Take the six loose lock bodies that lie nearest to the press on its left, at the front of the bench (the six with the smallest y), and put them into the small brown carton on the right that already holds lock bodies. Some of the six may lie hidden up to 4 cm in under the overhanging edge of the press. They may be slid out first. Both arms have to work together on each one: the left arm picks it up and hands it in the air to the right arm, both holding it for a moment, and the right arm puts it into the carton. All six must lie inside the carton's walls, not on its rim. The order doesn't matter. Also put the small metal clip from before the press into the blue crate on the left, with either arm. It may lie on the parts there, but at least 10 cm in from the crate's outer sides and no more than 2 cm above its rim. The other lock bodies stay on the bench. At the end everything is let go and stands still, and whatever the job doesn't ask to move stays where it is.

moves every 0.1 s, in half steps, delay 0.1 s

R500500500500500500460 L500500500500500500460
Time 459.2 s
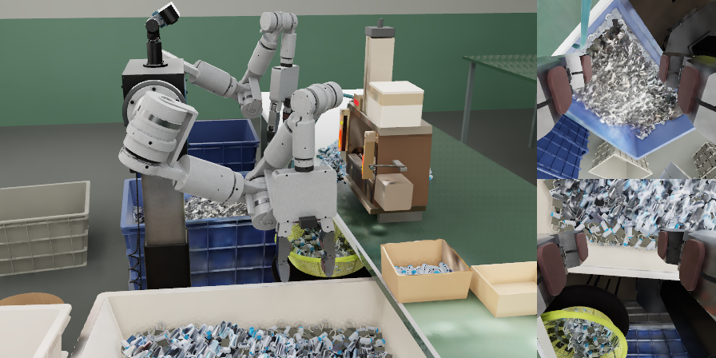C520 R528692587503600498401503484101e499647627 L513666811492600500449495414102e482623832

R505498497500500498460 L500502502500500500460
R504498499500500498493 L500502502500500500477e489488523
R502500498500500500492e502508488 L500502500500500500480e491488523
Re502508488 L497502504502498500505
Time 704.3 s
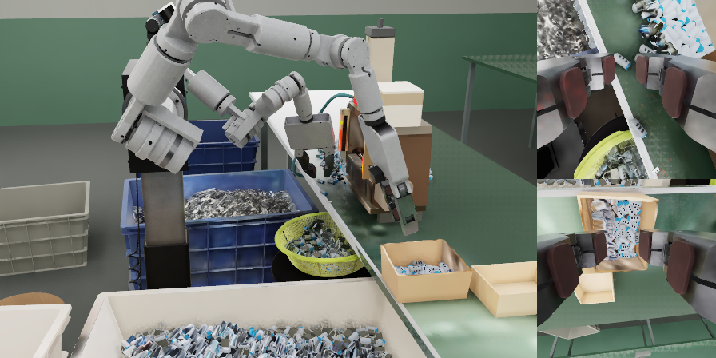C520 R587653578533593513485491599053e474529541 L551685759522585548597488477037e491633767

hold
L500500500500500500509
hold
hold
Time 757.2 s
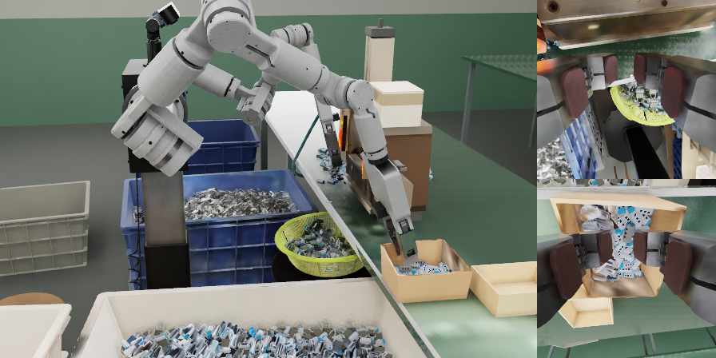C520 R590675579532594513485492598042e484533543 L561664726525596486495486401037e497617785

R496472499
R496470501
R494470501 L500502500500500500505
R496476499
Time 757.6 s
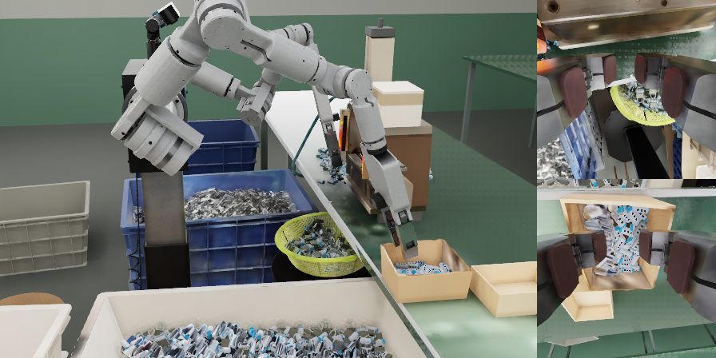C520 R588669579532594513485492598053e481532543 L562664726525596486495486401038e497617785

R496476497
R496474499
R498470500 L500500500500500500506
R498472500 L500500500500500500505
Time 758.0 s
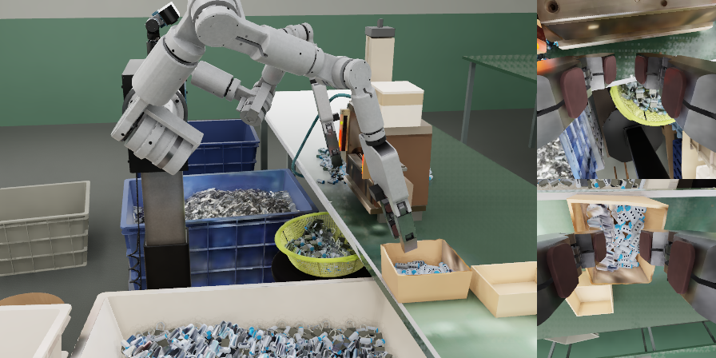C520 R588664579532594513485492599053e479530542 L562664726525596486495486401039e497617786

R498476500
R496476499
R496472497 L500500500500500500507
R498472498
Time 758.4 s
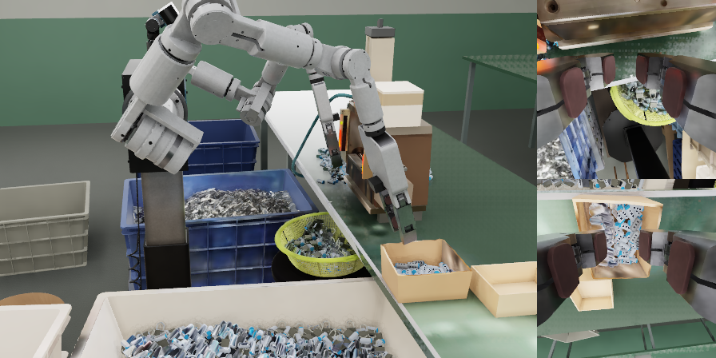C520 R587658578532594513485492599051e476529542 L562664726525596486495486401040e497617786

R498472500
R498476500
R500486500 L500500500500500500509
hold
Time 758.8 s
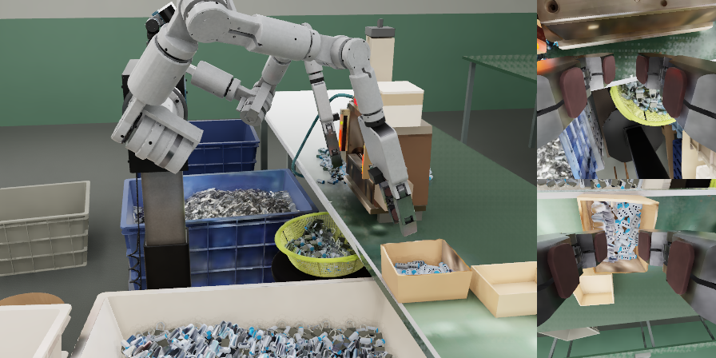C520 R586653578532594513485492599052e475528541 L562664726525596486495486401040e497617786

hold
hold
L500500500500500500506
hold
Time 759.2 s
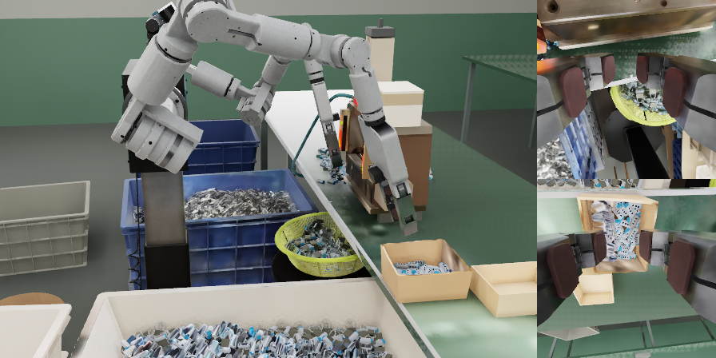C520 R586653578532594513485492599053e474528541 L562664726525596486495486401040e497617786

hold
L500500500500500500506
hold
hold
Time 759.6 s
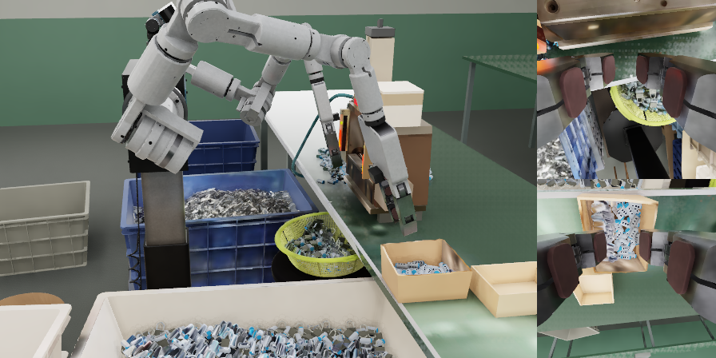C520 R586653578532594513485492599052e474528541 L562664726525596485495486401039e497617786

hold
L500500500500500500506
hold
hold
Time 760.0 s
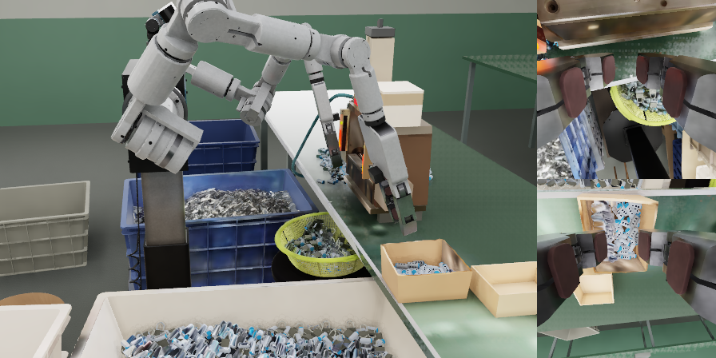C520 R586653578532594513485492599052e474528541 L562664726525596485495486401040e497617786

hold
L500500500500500500505
hold
hold
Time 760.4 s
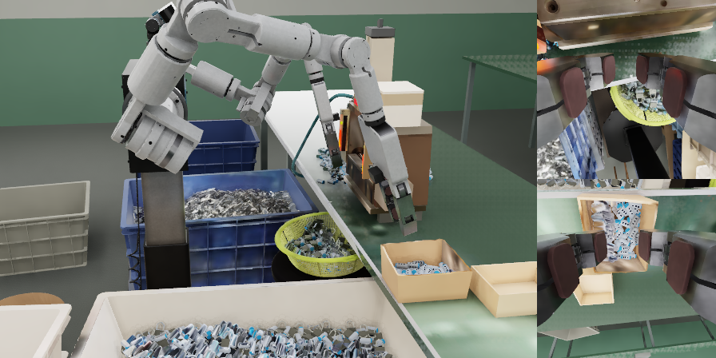C520 R586653578532594513485492599053e474528541 L562664726525596485495486401039e497617786

hold
L500500500500500500508
hold
hold
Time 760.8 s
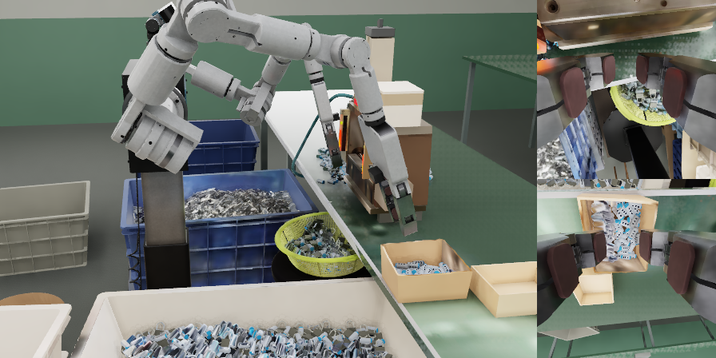C520 R586653578532594513485492598053e474528541 L562664726525596485495486401037e497617786

hold
L500500500500500500506
hold
hold
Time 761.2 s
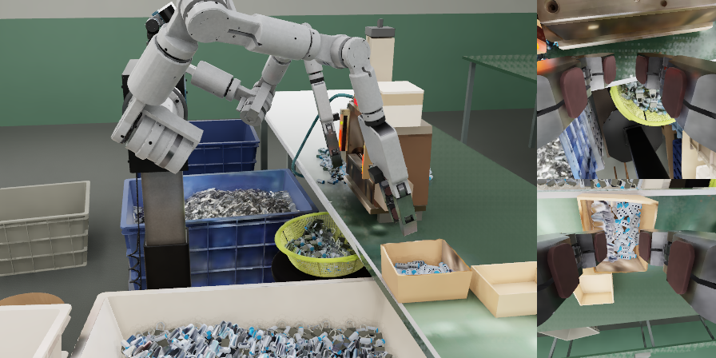C520 R586653578532594513485492598051e474528541 L562664726525596485495486401036e497617786

L500500500500500500505
L500500500500500500505
hold
hold
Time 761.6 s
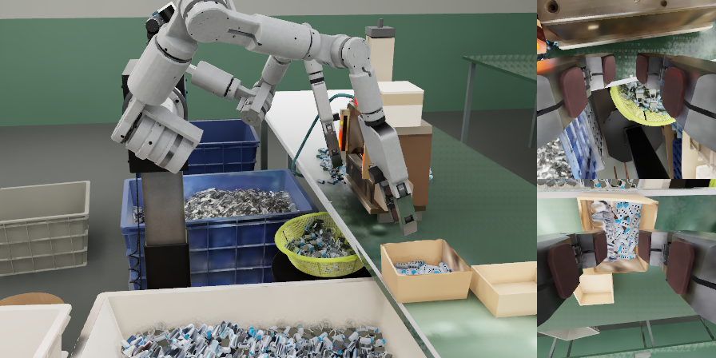C520 R586653578532594513485492598052e474528541 L562664726525596485495486401035e497617786

L500500500500500500506
hold
hold
hold
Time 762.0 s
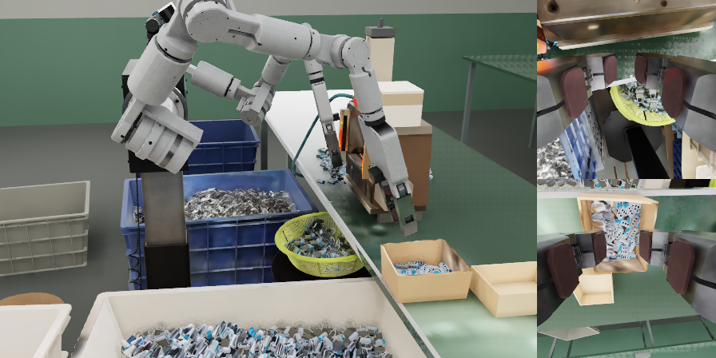C520 R586653578532594513485492598053e474528541 L562664726525596485495486401034e497617786

L500500500500500500507
hold
hold
hold
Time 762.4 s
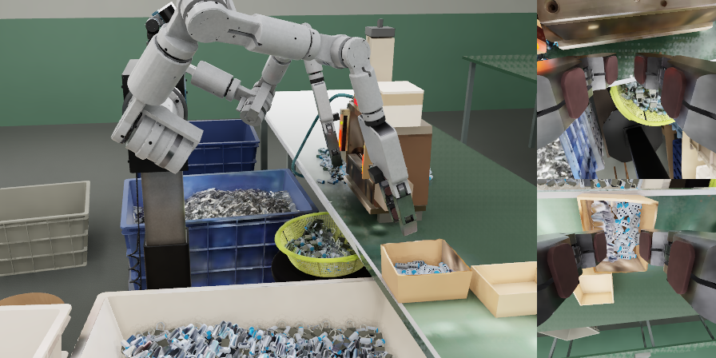C520 R586653578532594513485492598052e474528541 L562664726525596485495486401033e497617786

L500500500500500500507
hold
hold
hold
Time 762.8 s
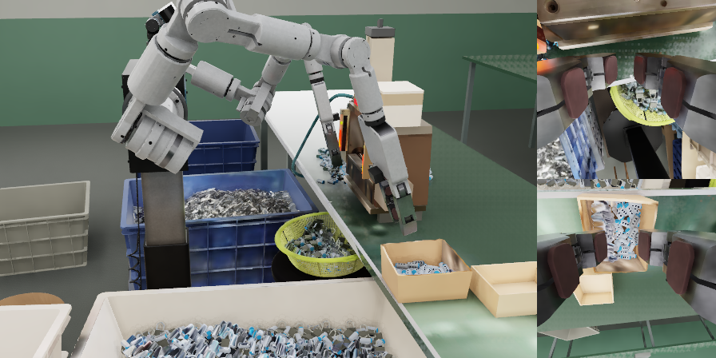C520 R586653578532594513485492598052e474528541 L562664726525596485495486401033e497617786

L500500500500500500508
hold
hold
L500500500500500500505
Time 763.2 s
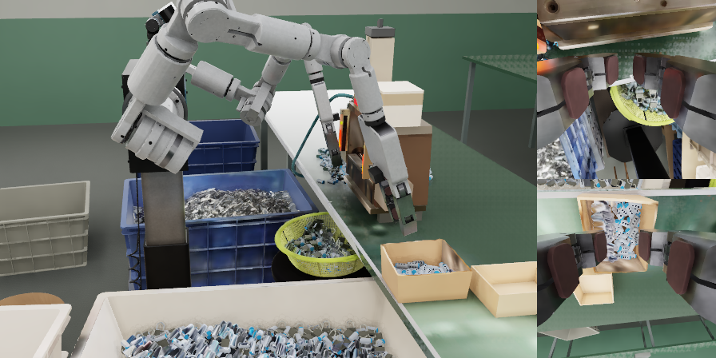C520 R586653578532594513485492598053e474528541 L562664726525596485495486401034e497617786

L500500500500500500505
hold
hold
L500500500500500500507
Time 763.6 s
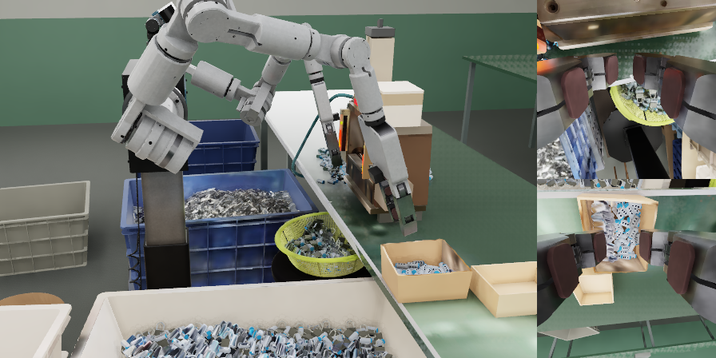C520 R586653578532594513485492598053e474528541 L562664726525596485495486401036e497617786

hold
hold
hold
L500500500500500500509
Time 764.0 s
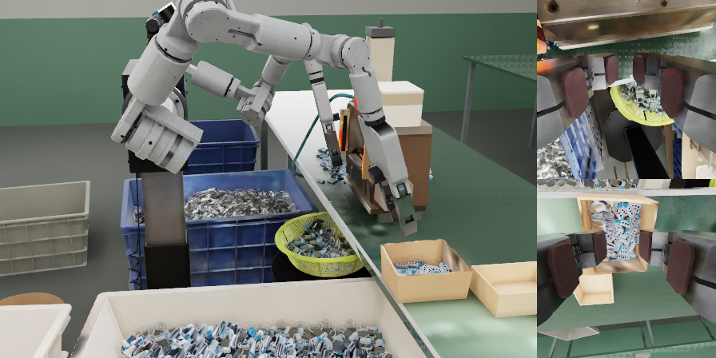C520 R586653578532594513485492598052e474528541 L562664726525596485495486401036e497617786

hold
hold
hold
L500500500500500500507
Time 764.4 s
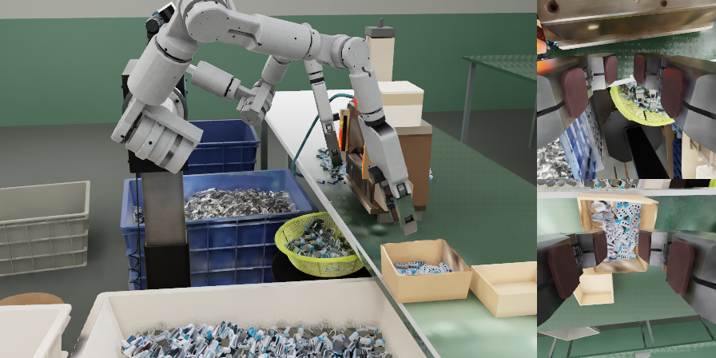C520 R586653578532594513485492598052e474528541 L562664726525596485495486401037e497617786

hold
hold
L500500500500500500505
L500500500500500500506
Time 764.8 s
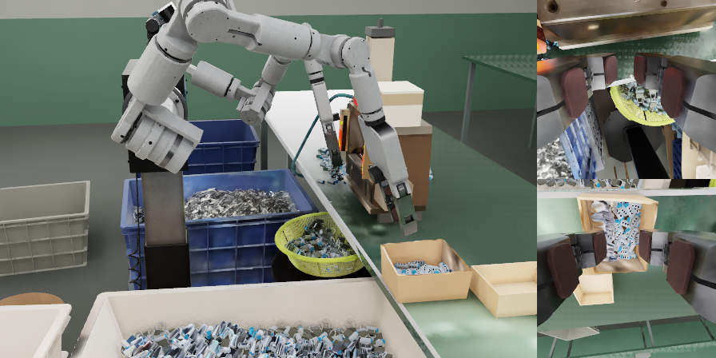C520 R586653578532594513485492598053e474528541 L562664726525596485495486401037e497617786

hold
hold
hold
L500500500500500500505
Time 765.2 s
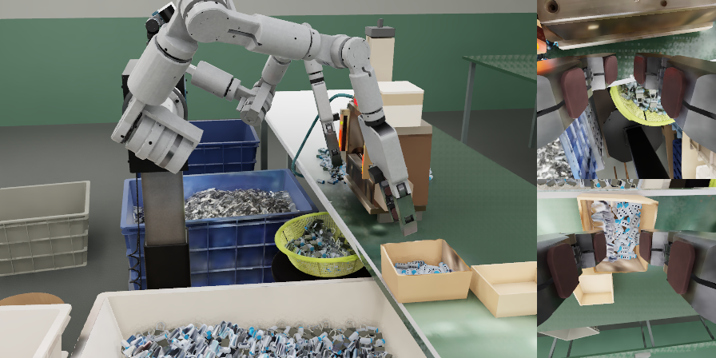C520 R586653578532594513485492598052e474528541 L562664726525596485495486401037e497617786

hold
hold
L500500500500500500507
hold
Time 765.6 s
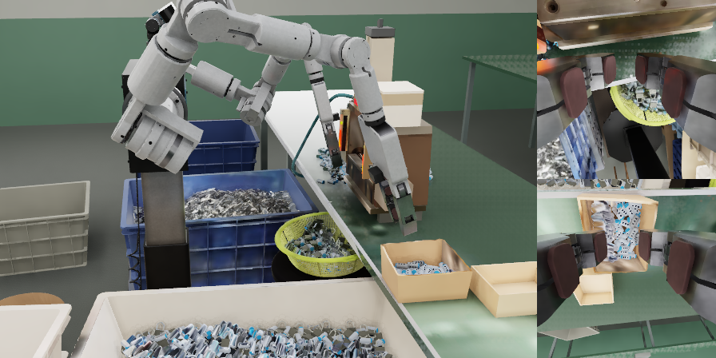C520 R586653578532594513485492598051e474528541 L562664726525596485495486401039e497617786

hold
hold
L500500500500500500509
hold
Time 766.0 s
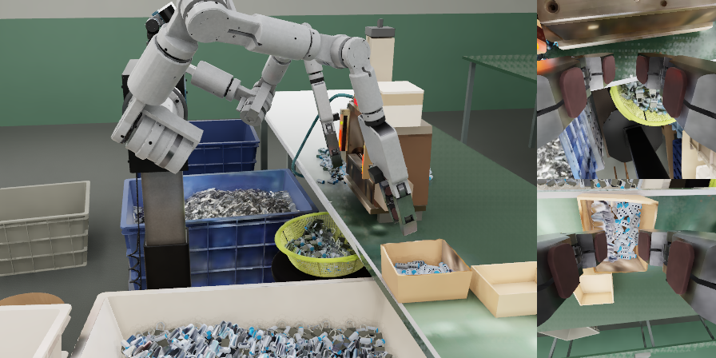C520 R586653578532594513485492598052e474528541 L562664726525596485495486401040e497617786

hold
hold
L500500500500500500507
hold
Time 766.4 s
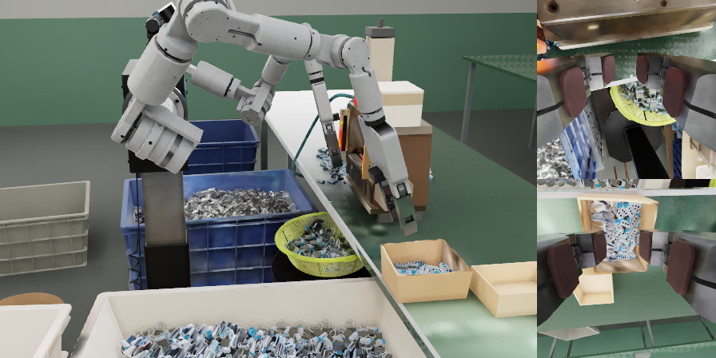C520 R586653578532594513485492598053e474528541 L562664726525596485495486401040e497617786

hold
L500500500500500500506
hold
hold
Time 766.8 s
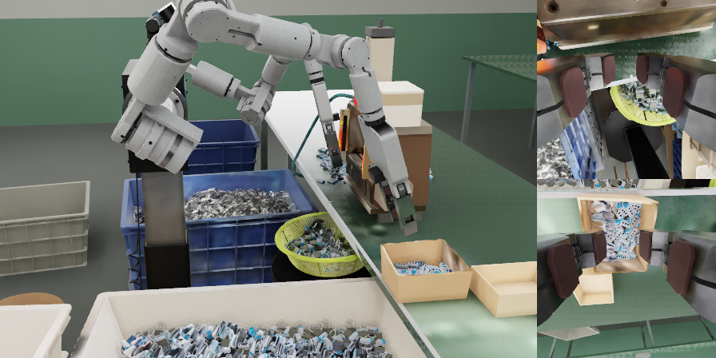C520 R586653578532594513485492598052e474528541 L562664726525596485495486401039e497617786

hold
L500500500500500500508
hold
hold
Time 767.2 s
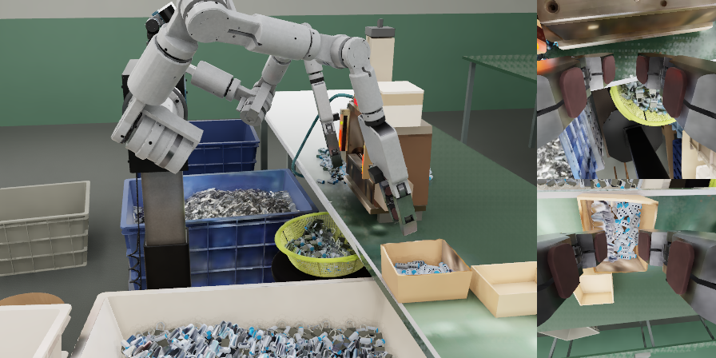C520 R586653578532594513485492598052e474528541 L562664726525596485495486401038e497617786

hold
L500500500500500500506
hold
hold
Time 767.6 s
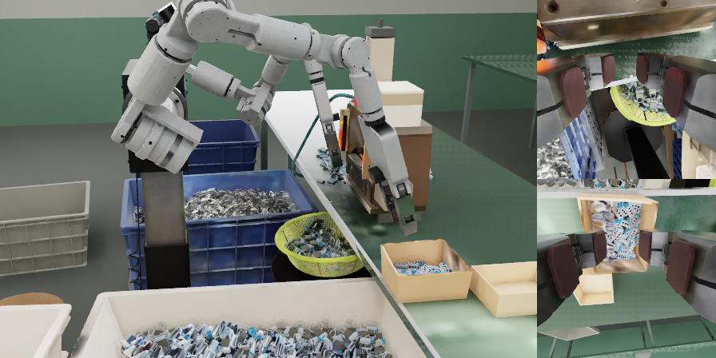C520 R586653578532594513485492598053e474528541 L562664726525596485495486401038e497617786

hold
L500500500500500500506
hold
hold
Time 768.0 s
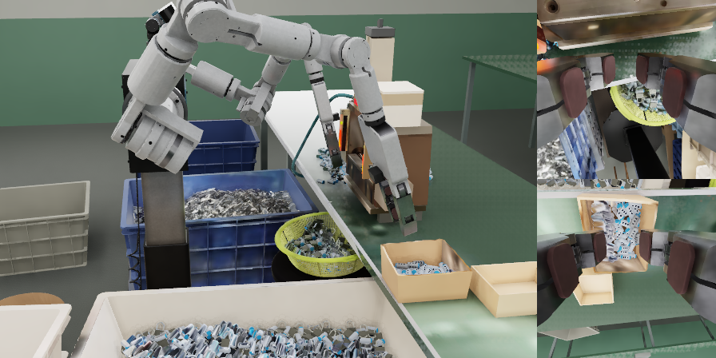C520 R586653578532594513485492598052e474528541 L562664726525596485495486401036e497617786

hold
L500500500500500500506
hold
hold
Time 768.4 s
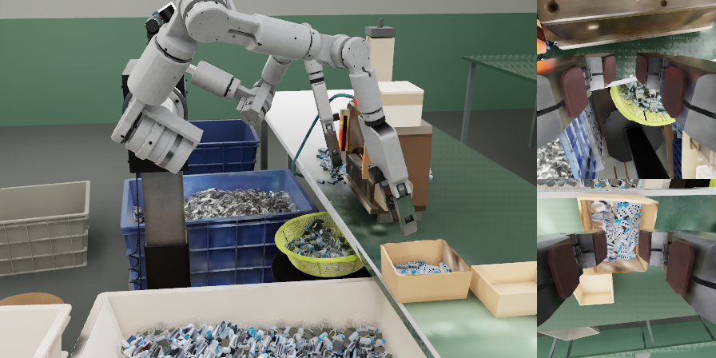C520 R586653578532594513485492598051e474528541 L562664726525596485495486401035e497617786

L500500500500500500506
hold
hold
hold
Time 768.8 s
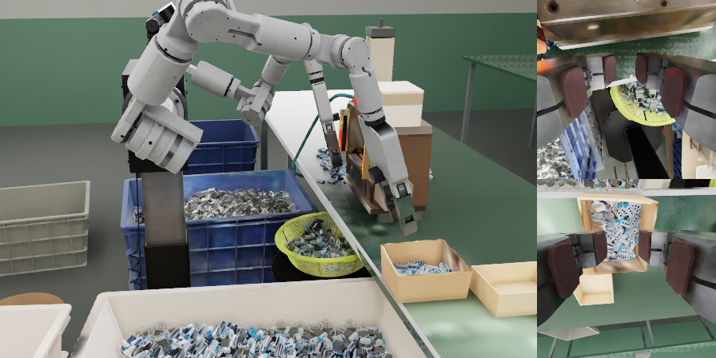C520 R586653578532594513485492598052e474528541 L562664726525596485495486401035e497617786

L500500500500500500507
hold
hold
hold
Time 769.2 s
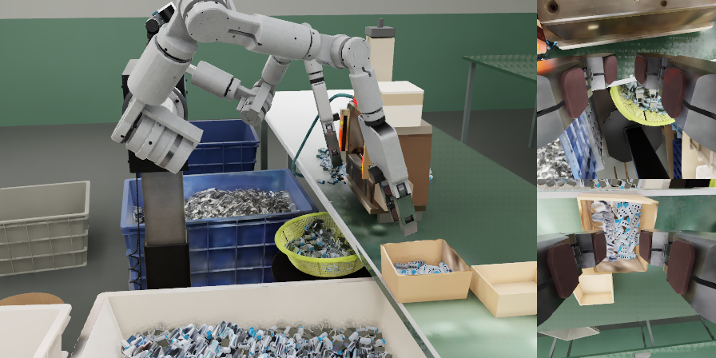C520 R586653578532594513485492598053e474528541 L562664726525596485495486401034e497617786

L500500500500500500507
hold
hold
hold
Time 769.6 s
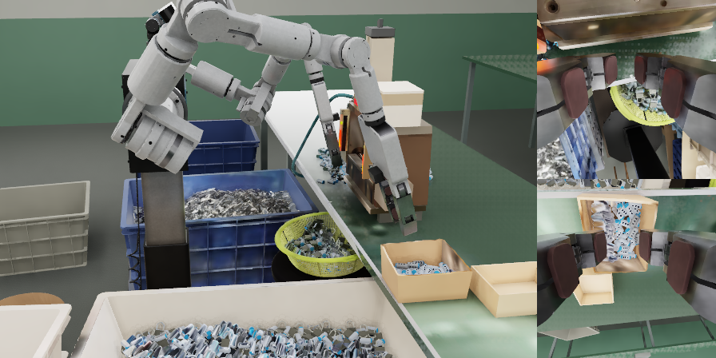C520 R586653578532594513485492598052e474528541 L562664726525596485495486401033e497617786

L500500500500500500507
hold
hold
hold
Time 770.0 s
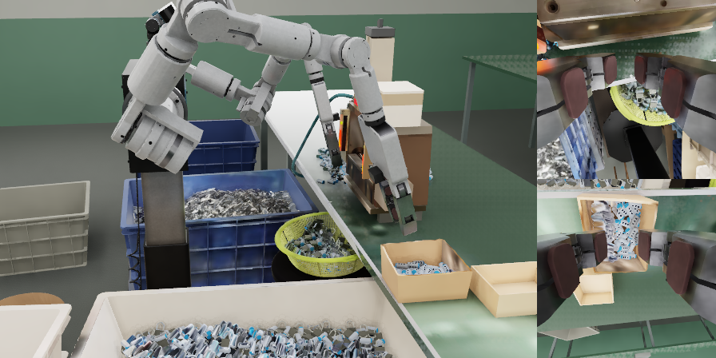C520 R586653578532594513485492598052e474528541 L562664726525596485495486401034e497617786

L500500500500500500507
hold
hold
hold
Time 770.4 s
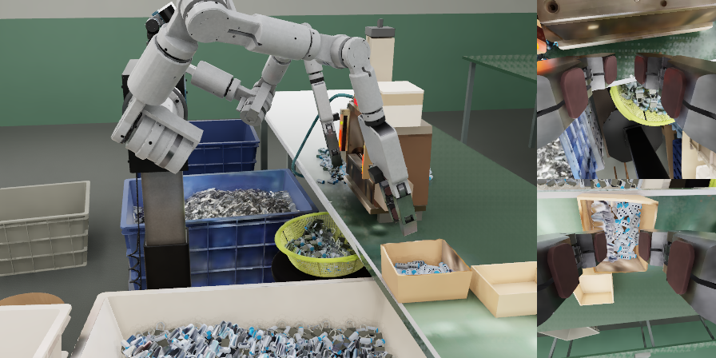C520 R586653578532594513485492598053e474528541 L562664726525596485495486401034e497617786

L500500500500500500507
hold
hold
L500500500500500500505
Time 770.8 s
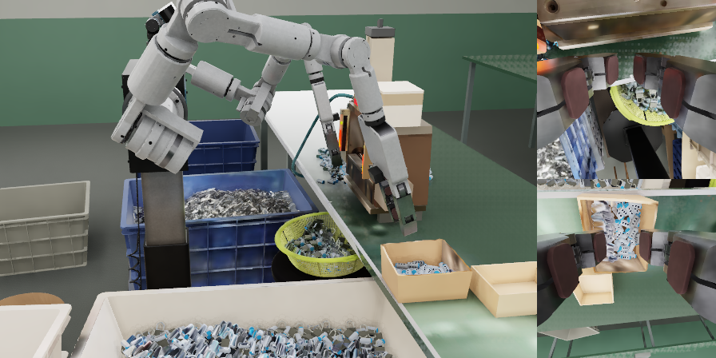C520 R586653578532594513485492598053e474528541 L562664726525596485495486401034e497617786

L500500500500500500505
hold
hold
L500500500500500500507
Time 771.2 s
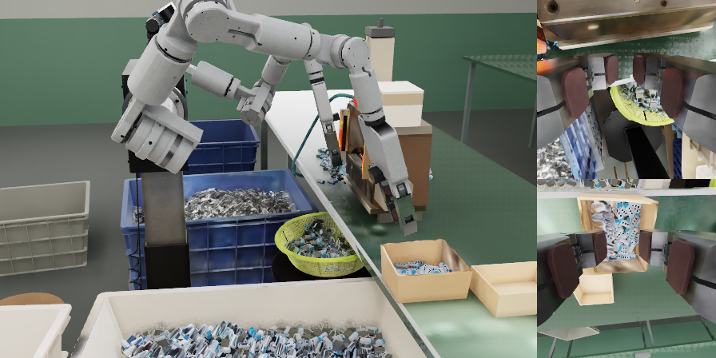C520 R586653578532594513485492598051e474528541 L562664726525596485495486401036e497617786

hold
hold
hold
L500500500500500500509
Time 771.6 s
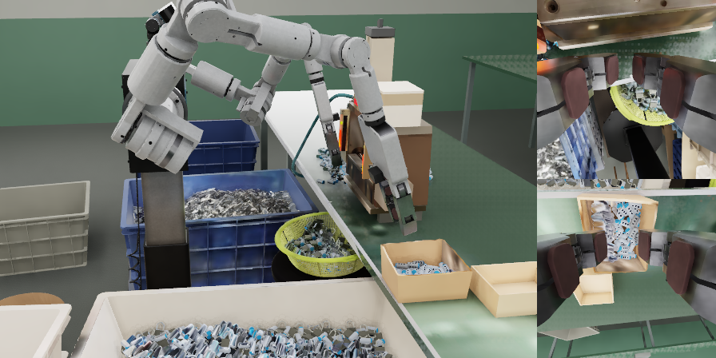C520 R586653578532594513485492598052e474528541 L562664726525596485495486401035e497617786

hold
hold
hold
L500500500500500500505
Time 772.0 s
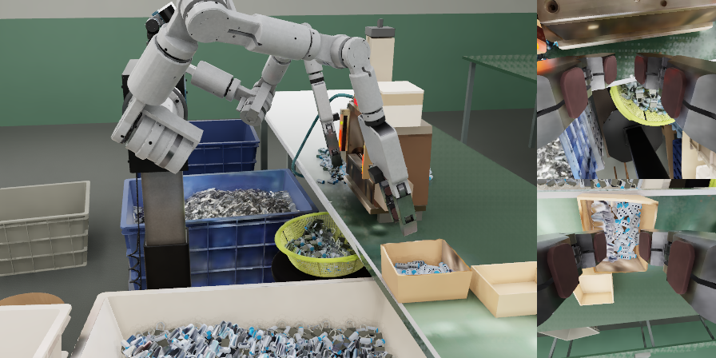C520 R586653578532594513485492598053e474528541 L562664726525596485495486401038e497617786

L501506510502498500500
L499512520502496500500
L497516524502494500506
L498516526504494501500
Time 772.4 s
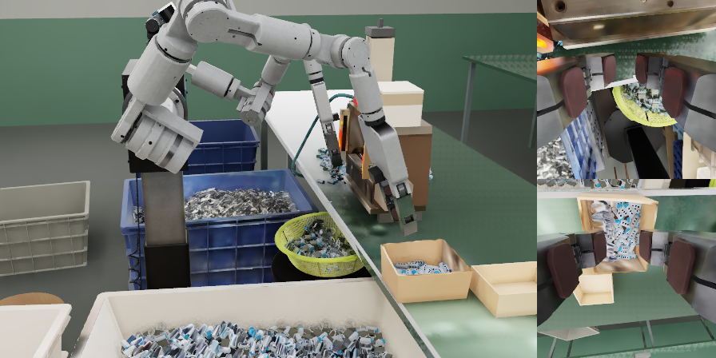C520 R586653578532594513485492598052e474528541 L561665728526596487497487401039e497618787

L499516524504494501500
L498508514
L496508514500498500508
L497512520502496500500e497506520
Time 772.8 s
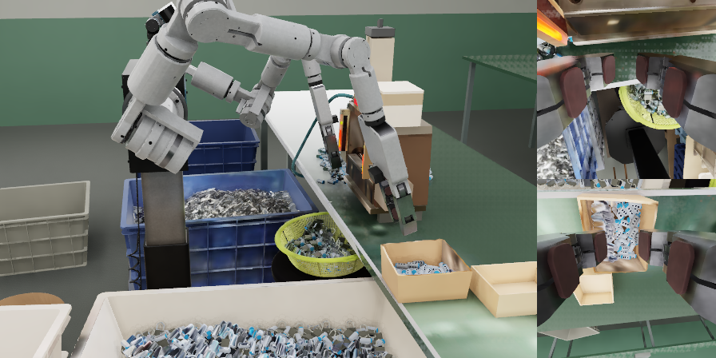C520 R586653578532594513485492598052e474528541 L561667732526596490500489401040e497620788

L497516524504494501500
L496516526504494501500
L495516523502496500506
L496508514
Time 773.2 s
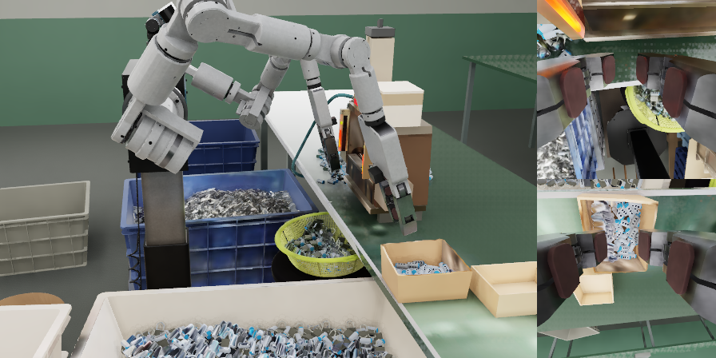C520 R586653578532594513485492598052e474528541 L560670737526596493504491400039e496622791

L496508514502496500500
L495512520502494500506
L495516523502494500500
L494516525502494500500
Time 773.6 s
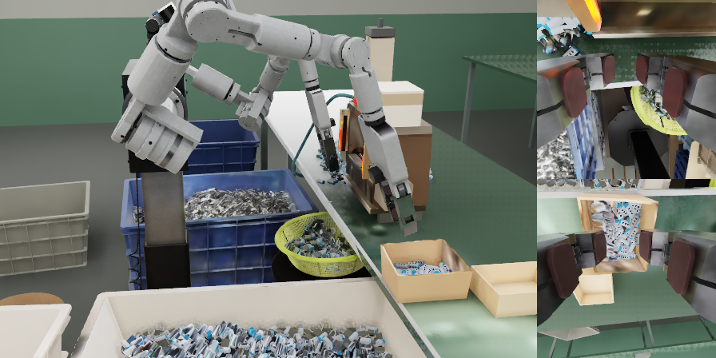C520 R586653578532594513485492598053e474528541 L559673741526596495508492401038e495624793

L492514525504494501500
L496508514502498500507
L496508512502498500500
L493512521502494500500
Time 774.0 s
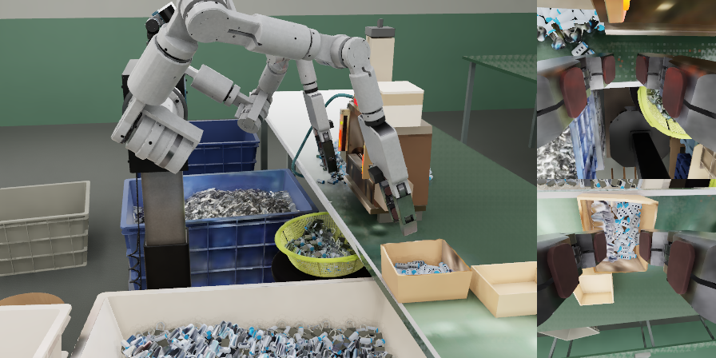C520 R586653578532594513485492598052e474528541 L558675745526596497511494401037e494626795

L491514523502494502500
L491514523502494502509
L493514523502494500500
L496508514
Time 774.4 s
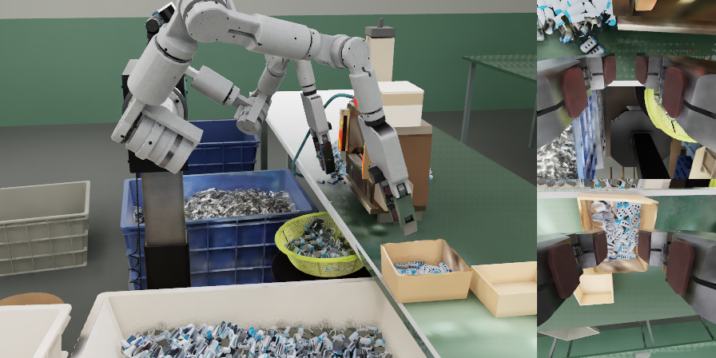C520 R586653578532594513485492598052e474528541 L557678750525597500515496401034e494628797

L494508513502496500506
L491510519502494500500
L489512521502494500500
L491512517
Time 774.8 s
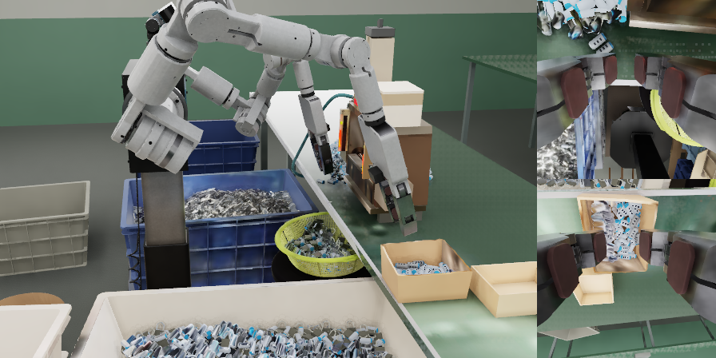C520 R586653578532594513485492598053e474528541 L555680753525597502519497402033e493631798

L492510515502496502509
L492508515
L494506511502498500500
L496506512502496500500e497512495
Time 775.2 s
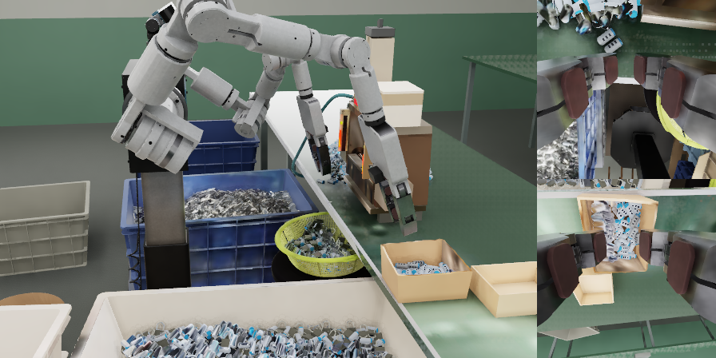C520 R586653578532594513485492598052e474528541 L554682757524597504522498402033e492632799

L495506509500496500507e497512493
L493506507
L495506507502498500500
L497506508502498500507
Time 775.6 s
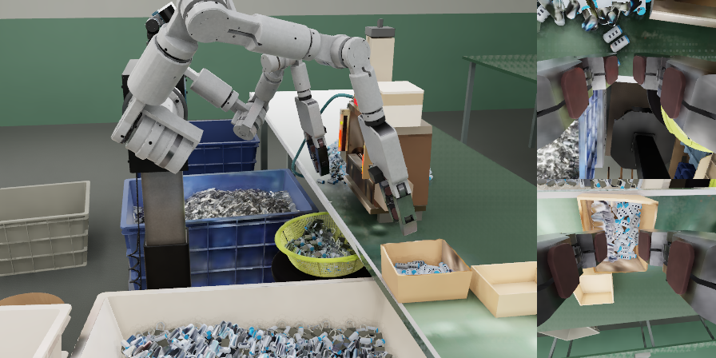C520 R586653578532594513485492598052e474528541 L552683759524597505524499403035e491634799

L497504508
L495504507500498502500
L495504505
L497502504500498500508
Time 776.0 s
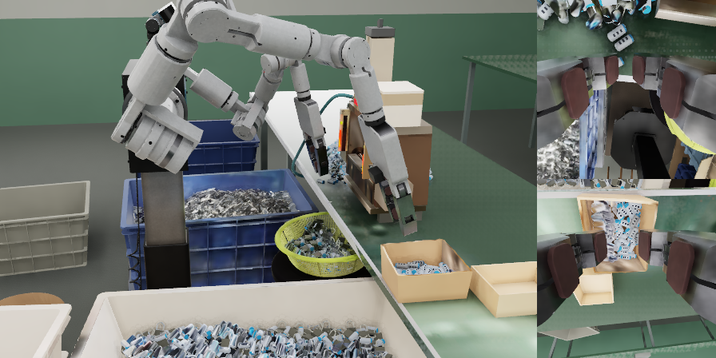C520 R586653578532594513485492598052e474528541 L552684760524597506525500403035e491635800

L497502504
L497502506
L499502506
L499502504502498500507
